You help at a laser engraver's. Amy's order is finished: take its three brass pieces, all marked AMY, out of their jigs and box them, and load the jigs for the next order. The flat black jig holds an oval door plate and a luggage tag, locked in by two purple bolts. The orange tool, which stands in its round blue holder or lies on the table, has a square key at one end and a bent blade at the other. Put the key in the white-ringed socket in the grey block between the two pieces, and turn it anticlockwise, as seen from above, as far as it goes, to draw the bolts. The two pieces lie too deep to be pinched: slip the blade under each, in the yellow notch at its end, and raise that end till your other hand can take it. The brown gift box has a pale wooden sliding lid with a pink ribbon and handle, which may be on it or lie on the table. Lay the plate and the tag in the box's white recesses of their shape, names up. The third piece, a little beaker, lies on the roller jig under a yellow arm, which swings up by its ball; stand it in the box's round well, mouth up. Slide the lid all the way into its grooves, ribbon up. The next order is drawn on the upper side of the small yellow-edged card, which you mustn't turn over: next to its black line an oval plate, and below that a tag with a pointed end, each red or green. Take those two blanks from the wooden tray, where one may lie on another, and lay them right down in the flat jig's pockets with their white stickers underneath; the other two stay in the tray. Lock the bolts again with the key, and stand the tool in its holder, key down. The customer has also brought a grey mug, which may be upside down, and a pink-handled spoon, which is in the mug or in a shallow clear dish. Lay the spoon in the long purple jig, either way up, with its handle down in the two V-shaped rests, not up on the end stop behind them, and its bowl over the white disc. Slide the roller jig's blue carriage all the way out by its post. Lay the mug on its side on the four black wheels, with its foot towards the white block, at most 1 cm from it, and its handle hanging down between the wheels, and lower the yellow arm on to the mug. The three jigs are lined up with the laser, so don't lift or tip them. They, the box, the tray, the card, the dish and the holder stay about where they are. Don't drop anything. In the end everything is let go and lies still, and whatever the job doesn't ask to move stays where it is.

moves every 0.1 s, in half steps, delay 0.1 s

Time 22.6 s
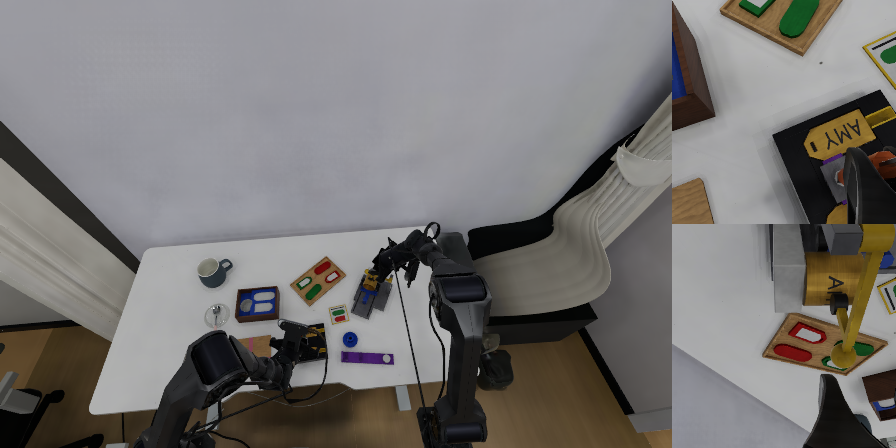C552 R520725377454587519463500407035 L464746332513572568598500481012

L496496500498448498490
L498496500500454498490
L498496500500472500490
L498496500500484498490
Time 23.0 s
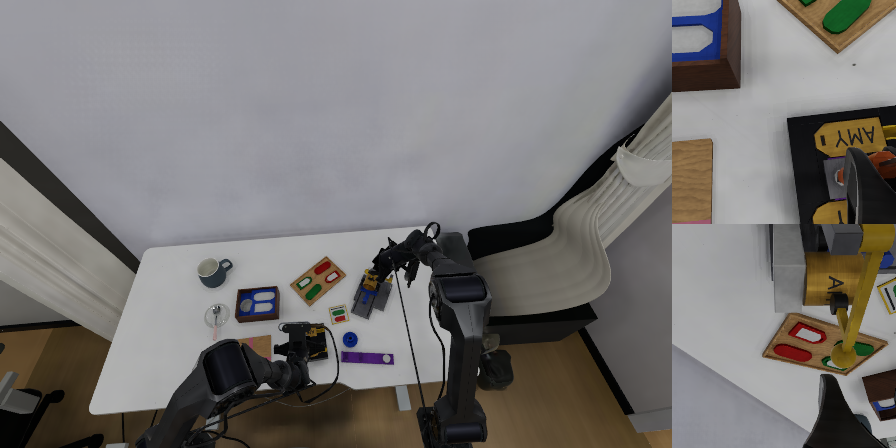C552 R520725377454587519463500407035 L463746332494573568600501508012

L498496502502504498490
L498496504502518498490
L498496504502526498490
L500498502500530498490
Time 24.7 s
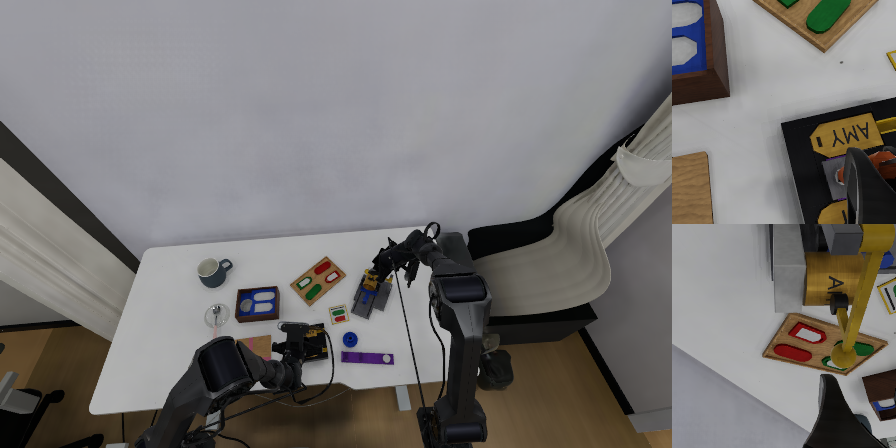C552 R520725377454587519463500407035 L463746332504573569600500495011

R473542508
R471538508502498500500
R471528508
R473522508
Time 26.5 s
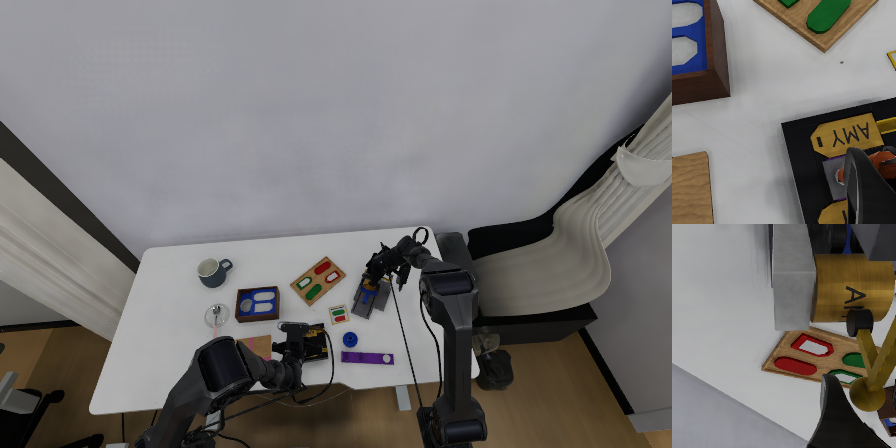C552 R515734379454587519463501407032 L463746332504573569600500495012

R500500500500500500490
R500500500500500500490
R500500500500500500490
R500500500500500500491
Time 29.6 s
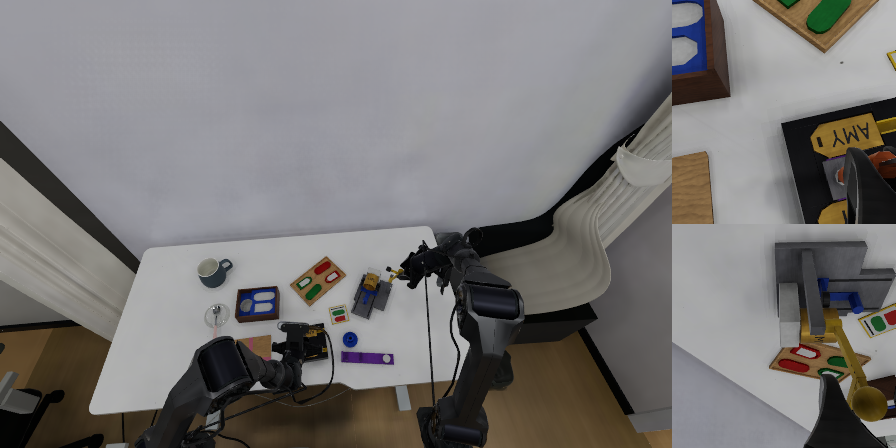C552 R541718369454586520462501407034 L463746332504573569600500495012

hold
hold
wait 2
R512472495 L500488500
R527446488 L500476500
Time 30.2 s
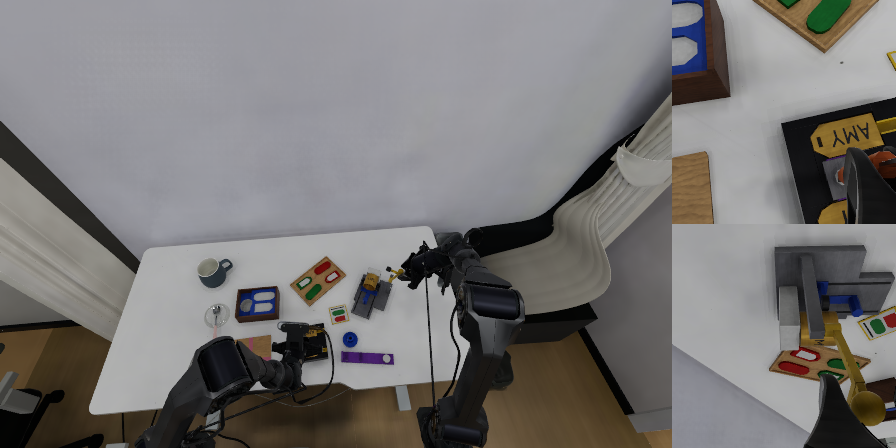C552 R542718368454587520462502407034 L463746332504573569600500495012

R552458484508496475500 L498458498495496494490
R572484484516490449500 L498448498489494489490
R579502495528484432500 L499470490468484471490
R580508507537478425500 L498502476450478456490
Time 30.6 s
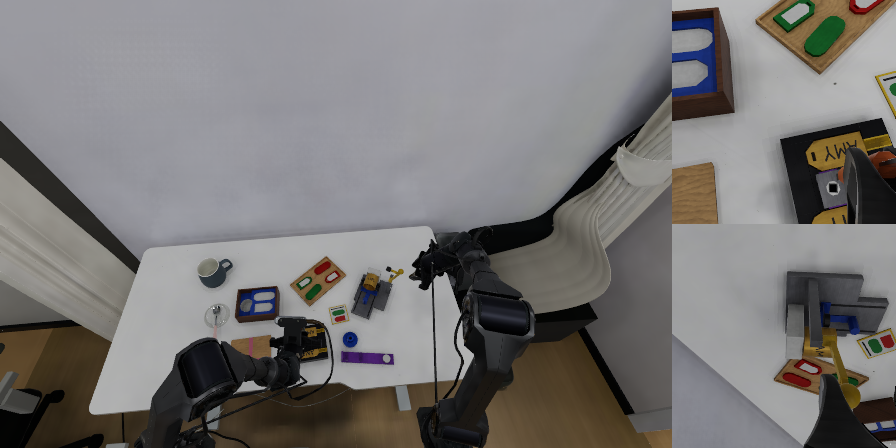C552 R551712365468592523467512406034 L463737333505572569600495497012

R560492521546470428500 L505512466439474441490
R546476530550464432500 L515506461435474434490
R519458538555456441500 L521492462441478439490
R497446540557450445500 L525482462448484445490
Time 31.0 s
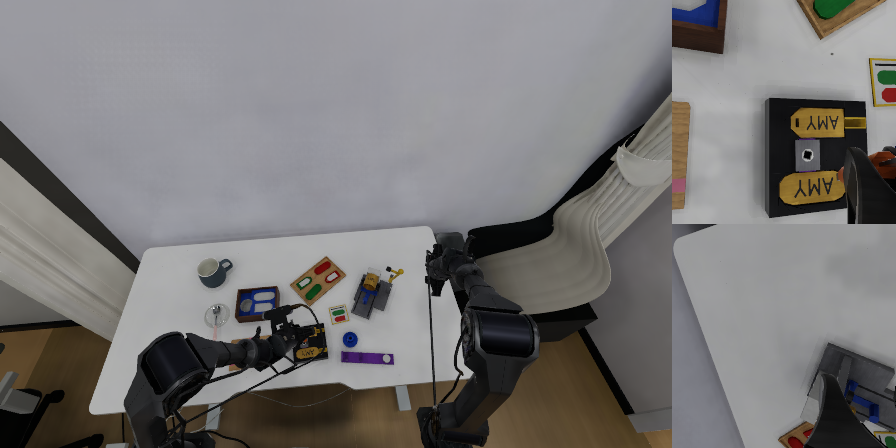C552 R561713366497592539490539409034 L462737332517584551594471517012

R467436535556444453500 L525466464453486444490
R445430531556440461500 L531450465453486440490
R426434520551440470500 L535424465452486430490
R417440511546442478500 L533404463446484423490
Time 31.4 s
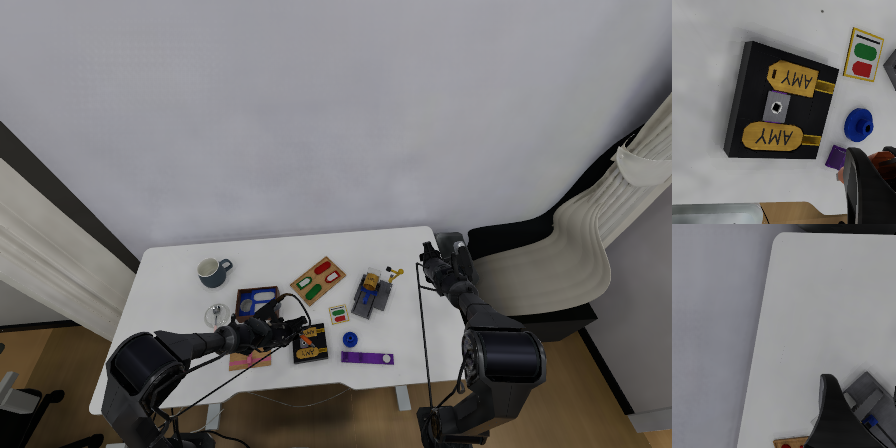C552 R558703371504573568534563430034 L464730328541586531576449540012

R392442493546436482500 L526382456447490421490
R373440479546428484500 L520364452447494419490
R355444455545420488500 L512362449454500426490
R347448437541418493500 L506366450460504432490
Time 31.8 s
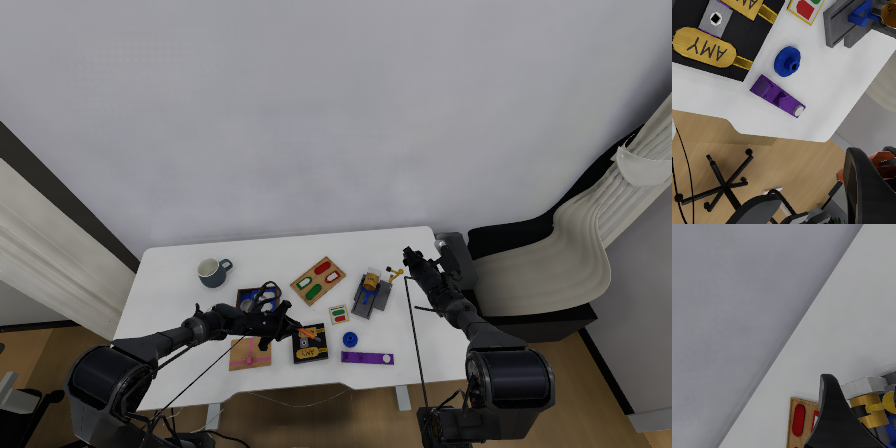C552 R542695369484555582560571464034 L466712325571568518545436562012

R351456415534420499500 L504394456468506447490
R356462403530422503500 L503416460476508458490
R367472388524426506500 L505448468484508475490
R376476377519426508500 L508470475491508483490
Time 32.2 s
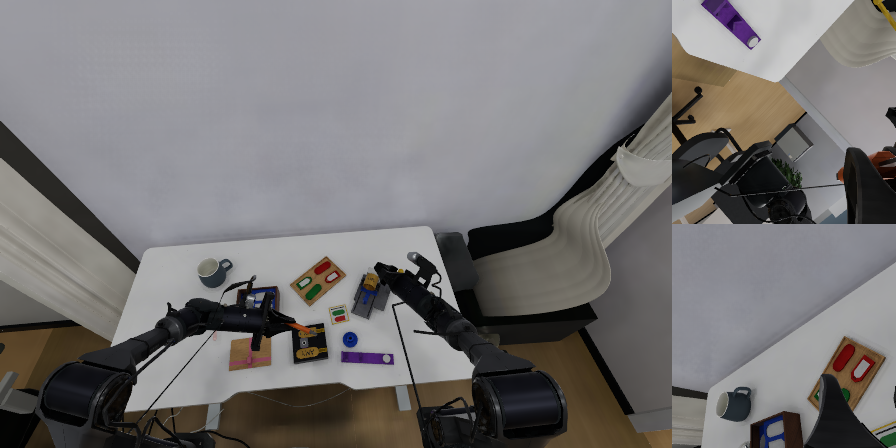C552 R520689356449541576568573506034 L465696321586550511528436572012

R389482364515428509500 L510482481493508489490
R400484357511430511500 L512488481495508492490
R413488348507432513500 L512486483495508492490
R423490345503432514500 L512488483497508492490
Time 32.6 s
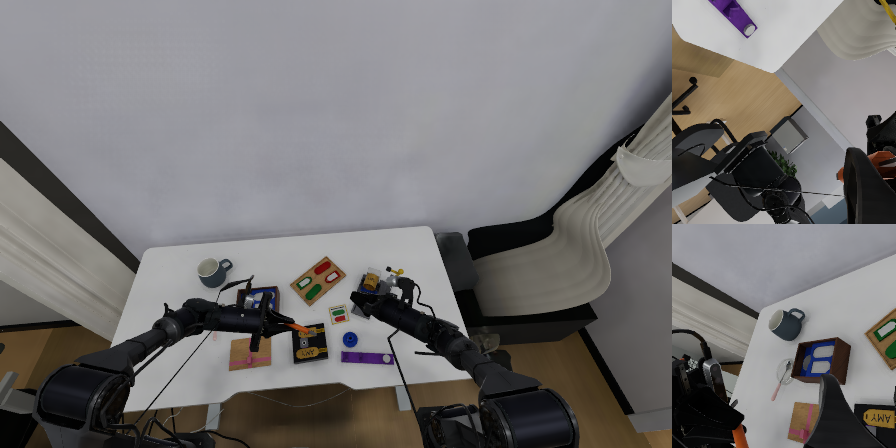C552 R503687334422533553557574537034 L465694320587548510527437573012

R421496363501440512500 L509490487497506492490
R418502383501448510500 L505494492498504496490
R425504433501468508500 L502498496
R434508476501486506500
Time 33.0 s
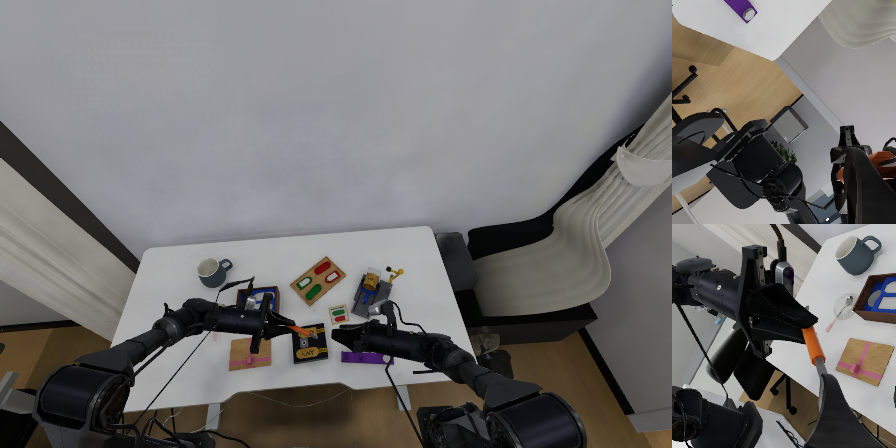C552 R490687312407529525538576553034 L466693319589545507527437573012

R458504502
R477500512
R489498511
R493498509
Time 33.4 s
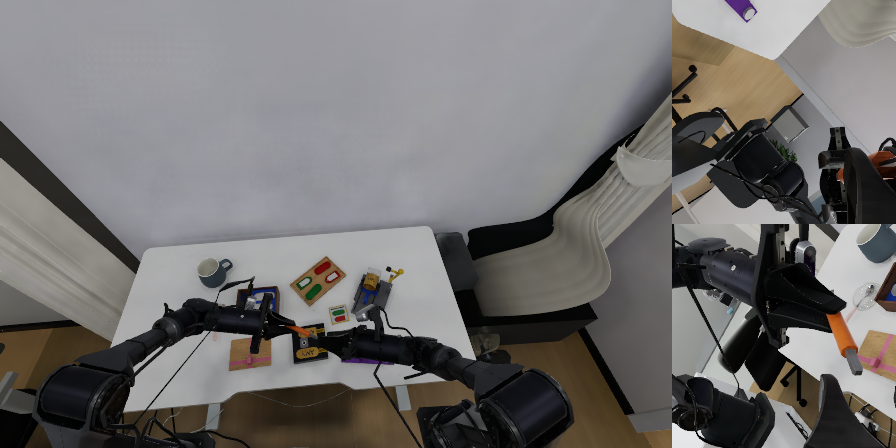C552 R484688310406527521534577554034 L466693318589545507527437573012

R493498507
R493498507
R495498508
R497498506
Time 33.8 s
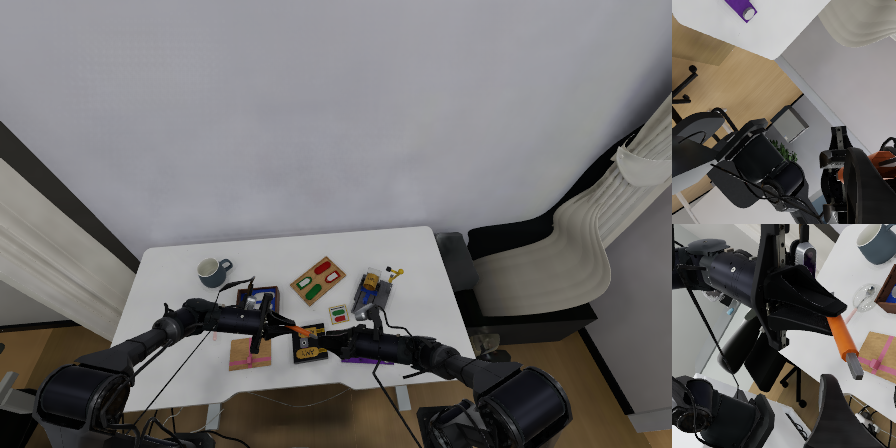C552 R483688310406527521534577554034 L466693318589545507527437573012

hold
hold
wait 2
R473508508
R448516518
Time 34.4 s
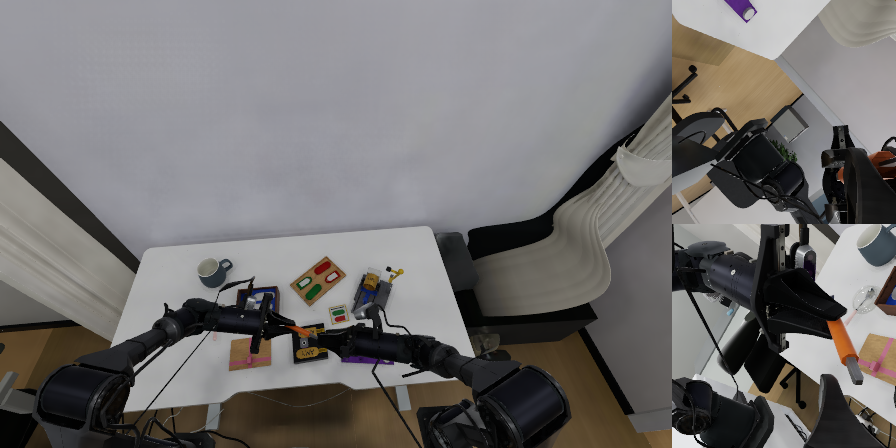C552 R482688311406527521534577555034 L466693318589545507527437573012

R442518523502500500500
R448516522
R459510515
R465508511
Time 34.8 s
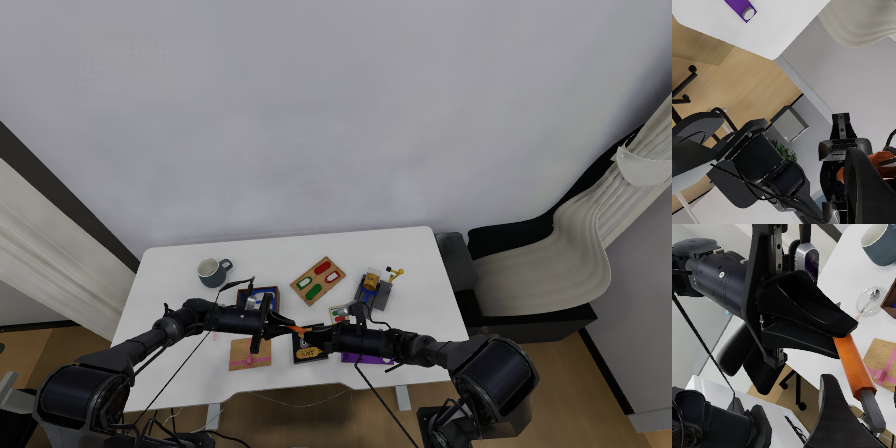C552 R473691314406527521534576555034 L466693319589545507527437573012

R479504506
R492502503
hold
hold
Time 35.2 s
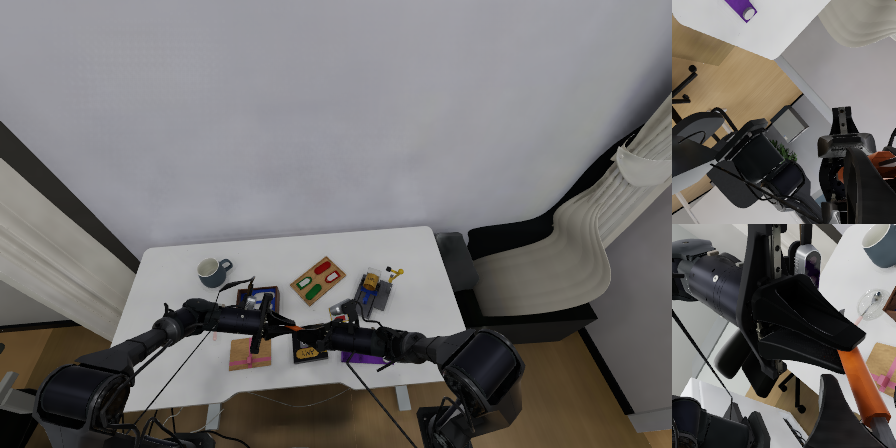C552 R470692315406527521534576555034 L466693318589545507527437573012

R498498498502500502466
R500498498502500502466
R500498498500500502482
R502498500500500502490
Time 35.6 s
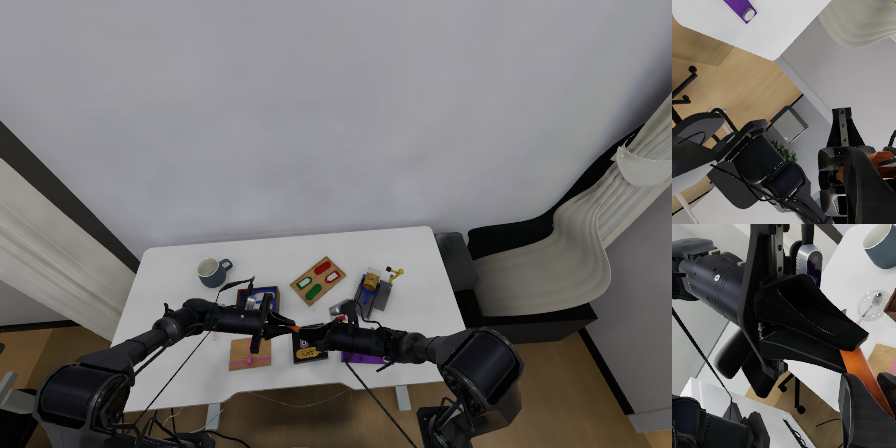C552 R470692315406527521534576556012 L466693319589545507527437573012

R502500500500500502490
R500500498500500502490
hold
hold
hold
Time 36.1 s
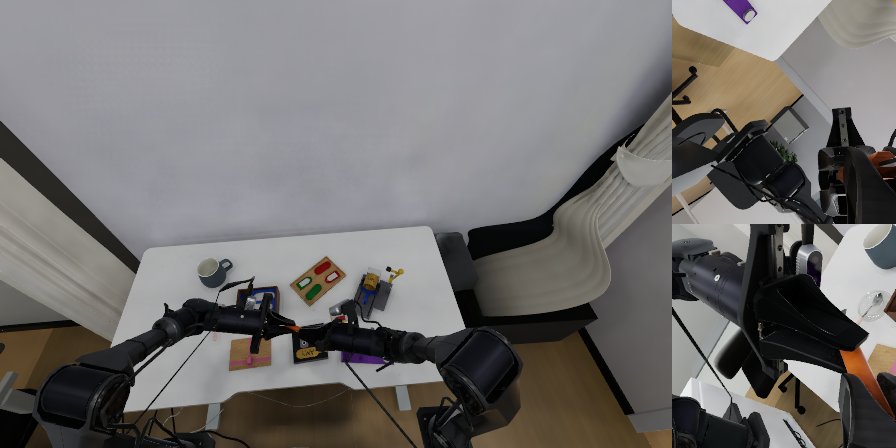C552 R470692315406526521534576556012 L466693319589546507527437573012

hold
L502498500498500498514
L500498500498500498514
L500498500500500500510
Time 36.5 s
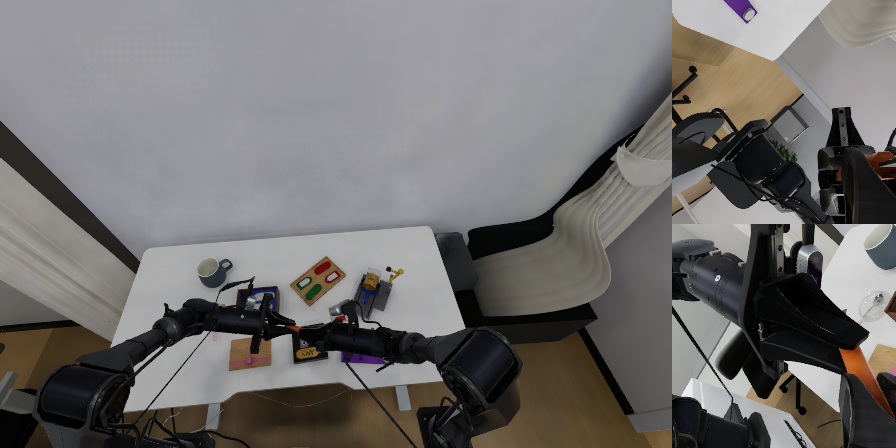C552 R470692315406526521533576556012 L466693318589545507527437573019

hold
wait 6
L476490500
L452478498
L450502496491490509500
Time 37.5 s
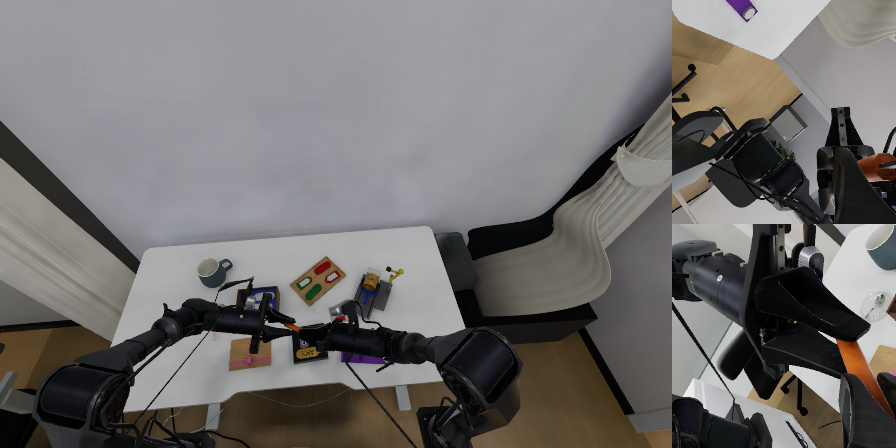C552 R470692315406525521533576556012 L465693319589545507526437573024

L462532493480484518500
R508514505517490493490 L490586495467470531509
R513526509533480489490 L508628503458458541509
R517536512556468485490 L520654506454452546510
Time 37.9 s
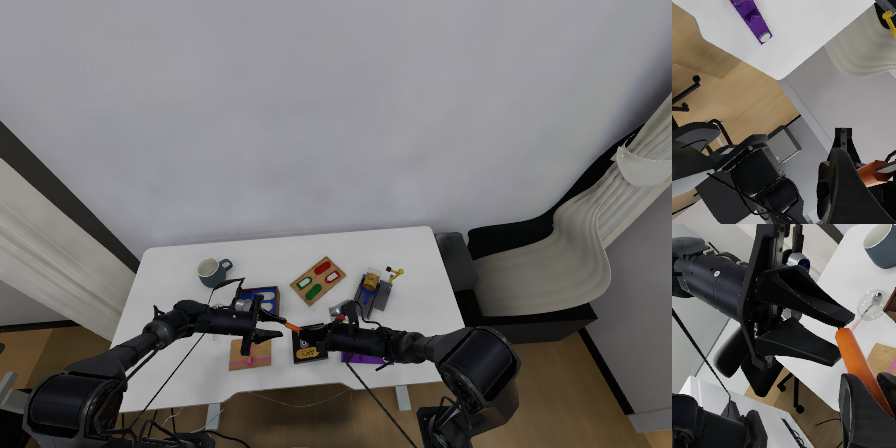C552 R471694315406528520534573559012 L459698319582555512523448582030

R517532513569458486490 L521668508450446548506
R515528517579452487490 L520664506450446548506
R514530519581452487490 L522656506452448546500
R514532519579452487490 L521634508458454541500
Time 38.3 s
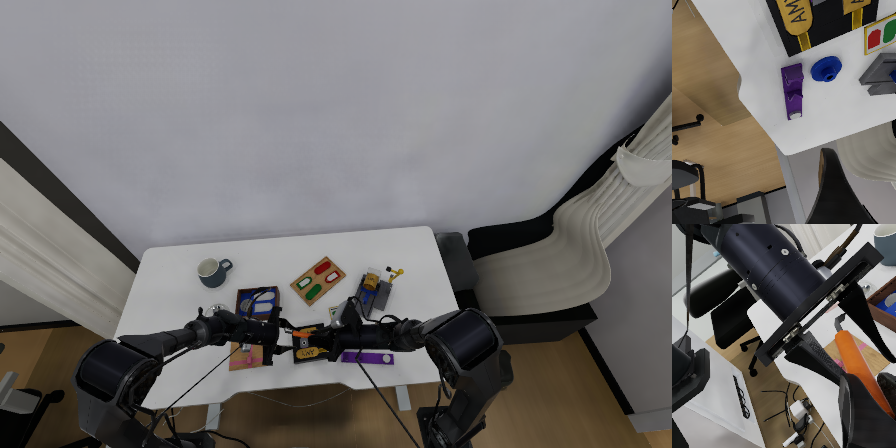C552 R475704316407535509525544586012 L463725320560579513507478597040

R517538517578450485490 L517616508467462535500
R511536511580446485490 L516588505476472528500
R517544510578448483490 L514570505480478522500
R521552510578450479490 L509538507489486513500
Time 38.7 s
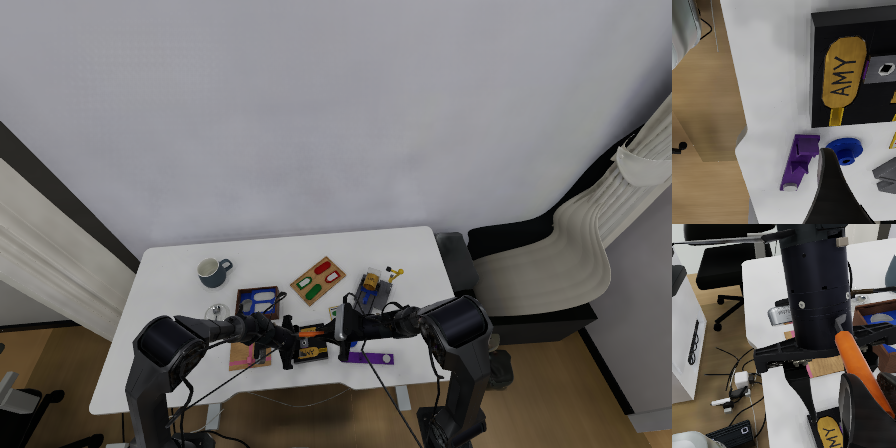C552 R478710319409542501502501600012 L466744320541591507488498599041

R521556510576450476490 L505516506497494506500
R521558508576448476490 L505502506
R523562508576450474490 L507496509
R524566506576448474490 L507494509
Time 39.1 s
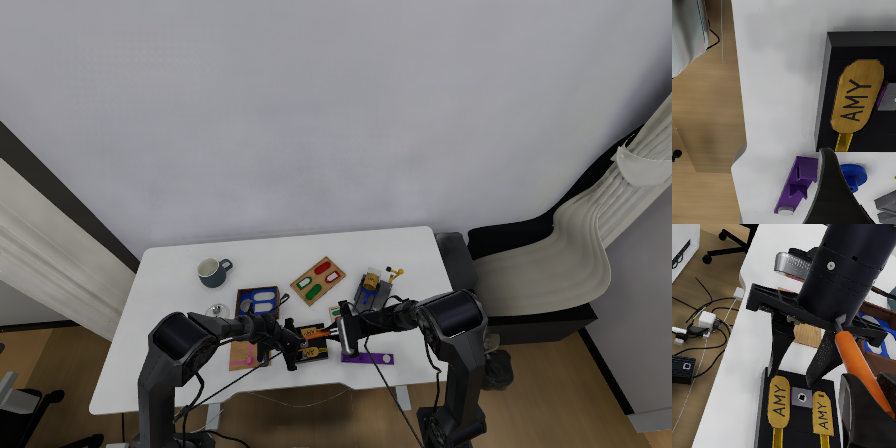C552 R482718322415553499474461588012 L466748320537593504484502599041

R522566504576448474490 L507492509
R522570504575448472490 L507492509
R521560510574450474490 L502496504
R521554514570456478490
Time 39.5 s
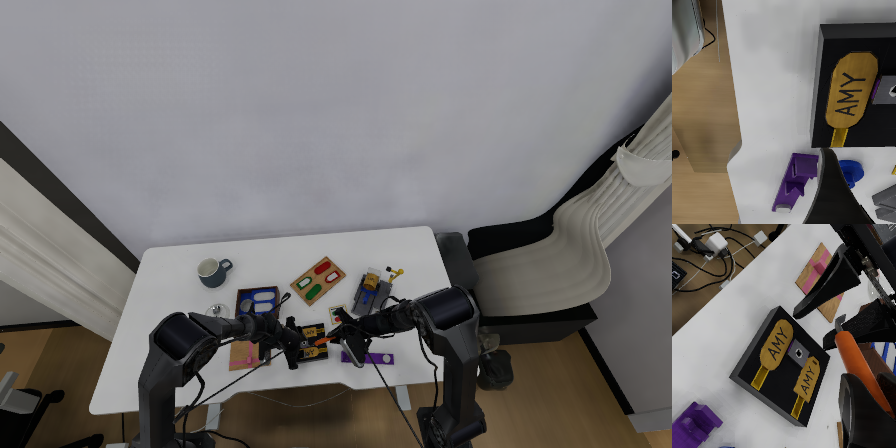C552 R486728323424565500445435553012 L467748321537593505484500599041

R521552514568460480490
R521552510562462479490
R519550510560464481490
R517554508548470484490
